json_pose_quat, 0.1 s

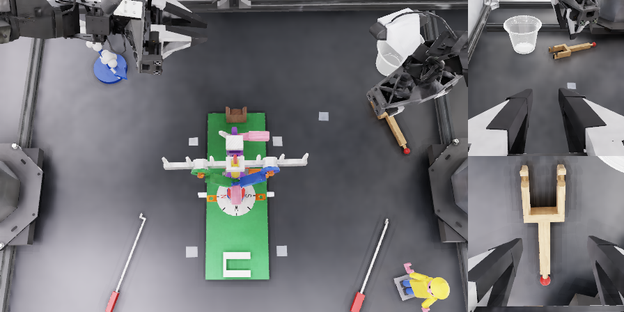R 164 -319 66, 6 -4 -100, 36 -93 6, 50. L 229 54 211, 0 -98 -21, -100 -1 1, 21. Camera -156 -7 800, 29 1 -96, -1 -100 -1
{"right": {"position": [0.164, -0.319, 0.066], "rotation": [0.026, 0.983, 0.183, 0.023], "gripper": 0.050}, "left": {"position": [0.229, 0.054, 0.211], "rotation": [0.446, 0.553, -0.545, 0.444], "gripper": 0.021}}

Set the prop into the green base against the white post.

{"right": {"position": [0.163, -0.313, 0.060], "rotation": [0.007, 0.984, 0.179, 0.009], "gripper": 0.051}, "left": {"gripper": 0.022}}
